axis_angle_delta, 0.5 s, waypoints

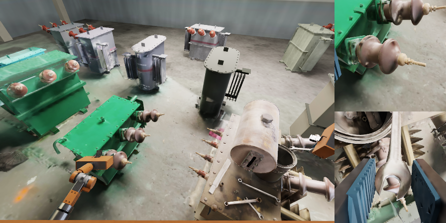R 467 -744 329, 20 -19 -96, 66 -70 27, 28. L 522 387 164, 73 0 -69, 1 -100 0, 88. Base. Camera 59 1 969, 73 0 -68, 0 -100 0

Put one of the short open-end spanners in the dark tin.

right position: 1.7 5.5 -1.8; rotation: 0.67 0.71 0.22 16.5; gripper: 0.0
left rotation: 0.91 -0.23 -0.36 0.1
base: 0.0 0.0 0.1
